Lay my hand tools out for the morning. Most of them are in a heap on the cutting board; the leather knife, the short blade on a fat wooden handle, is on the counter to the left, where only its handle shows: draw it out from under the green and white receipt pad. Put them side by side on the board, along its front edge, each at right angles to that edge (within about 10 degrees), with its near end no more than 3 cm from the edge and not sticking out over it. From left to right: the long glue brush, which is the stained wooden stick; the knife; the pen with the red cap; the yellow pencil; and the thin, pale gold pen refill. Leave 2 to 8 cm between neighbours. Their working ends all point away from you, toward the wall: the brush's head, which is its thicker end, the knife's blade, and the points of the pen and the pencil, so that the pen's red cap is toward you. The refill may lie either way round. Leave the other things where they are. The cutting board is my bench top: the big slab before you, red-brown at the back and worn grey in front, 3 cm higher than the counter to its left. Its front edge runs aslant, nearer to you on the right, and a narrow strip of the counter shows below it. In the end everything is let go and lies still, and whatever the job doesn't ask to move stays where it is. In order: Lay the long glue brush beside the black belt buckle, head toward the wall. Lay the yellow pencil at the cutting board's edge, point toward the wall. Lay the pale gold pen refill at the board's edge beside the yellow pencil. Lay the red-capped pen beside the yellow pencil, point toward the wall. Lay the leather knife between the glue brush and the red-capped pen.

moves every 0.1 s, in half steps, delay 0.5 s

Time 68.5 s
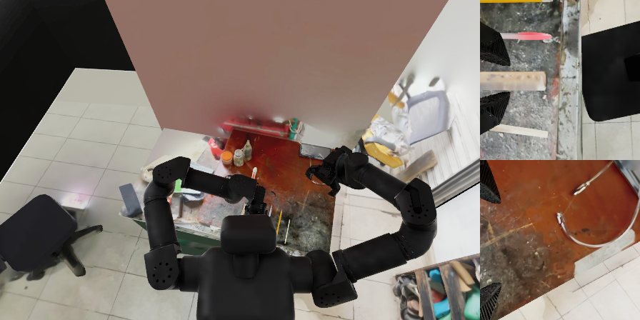C558 R586771377500600500570500428095e621673306 L513790347500600500403500525036e431701353

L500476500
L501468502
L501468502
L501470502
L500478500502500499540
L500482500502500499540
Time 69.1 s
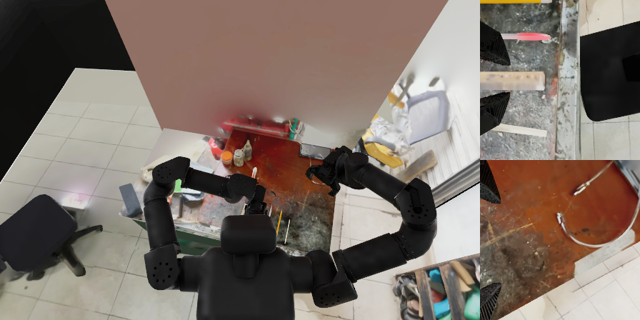C558 R586771377500600500570500428095e621673306 L513788347500600499403500524037e430701353

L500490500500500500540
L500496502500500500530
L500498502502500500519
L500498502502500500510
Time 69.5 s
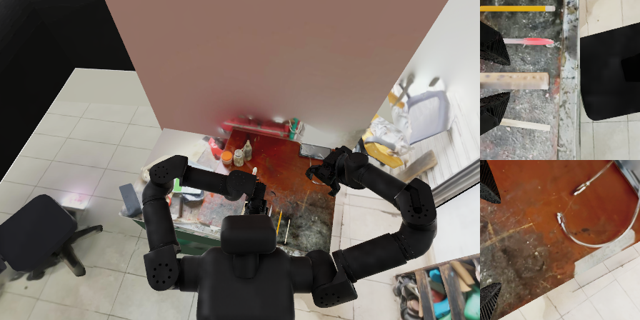C558 R586771377500600500570500428095e621673306 L513783347500600499403500524042e430699353

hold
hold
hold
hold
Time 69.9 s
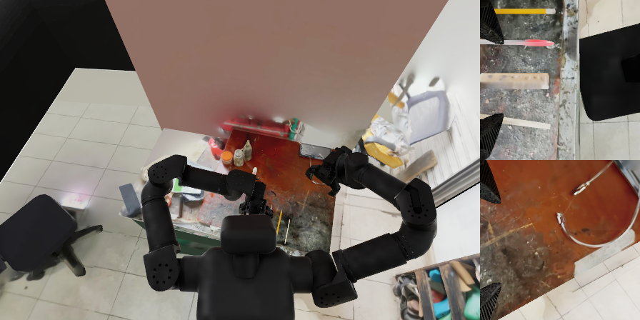C558 R586771377500600500570500428095e621673306 L513781347500600500403500524088e429698353

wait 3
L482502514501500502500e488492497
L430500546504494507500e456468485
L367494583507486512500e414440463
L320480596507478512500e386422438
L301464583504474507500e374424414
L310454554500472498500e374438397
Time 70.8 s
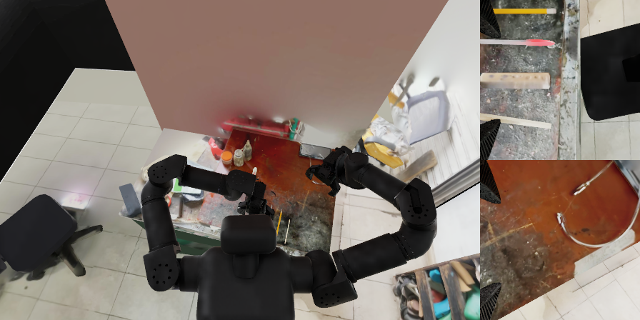C558 R586771377500600500570500428095e621673306 L512781347500600500403500524095e427696352

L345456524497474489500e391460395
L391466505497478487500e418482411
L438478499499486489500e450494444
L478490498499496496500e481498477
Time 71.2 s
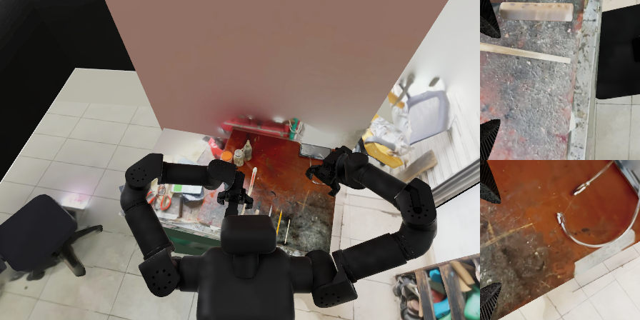C558 R586771377500600500570500428095e621673306 L484779361493600503401492515095e412686343

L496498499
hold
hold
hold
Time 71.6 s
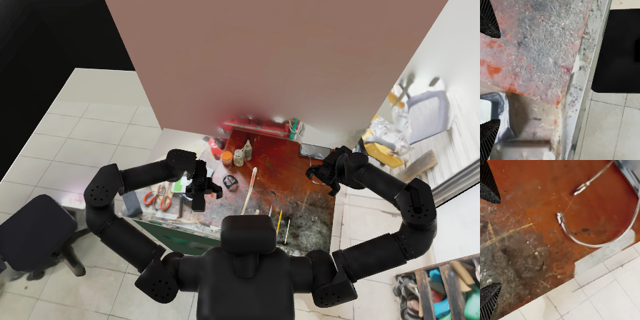C558 R586771377500600500570500428095e621673306 L458772366498600500400498500095e392679326

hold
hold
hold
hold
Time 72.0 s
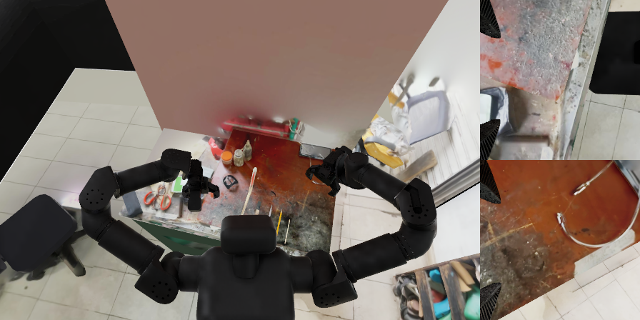C558 R586771377500600500570500428095e621673306 L455771365500600500400500499095e390679323

hold
hold
hold
hold
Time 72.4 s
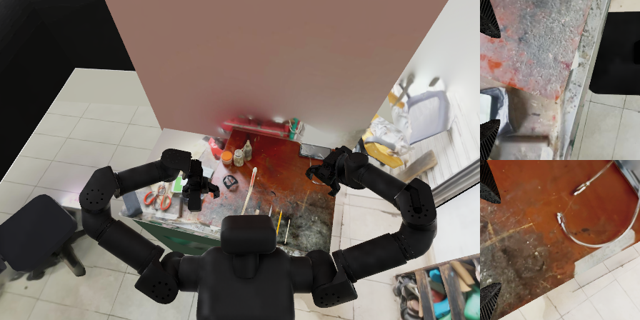C558 R586771377500600500570500428095e621673306 L455771365500600500400500499095e390679323

hold
hold
hold
hold
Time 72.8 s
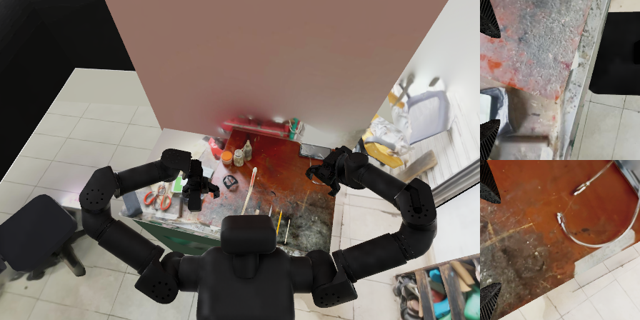C558 R586771377500600500570500428095e621673306 L455771365500600500400500499095e390679323

done
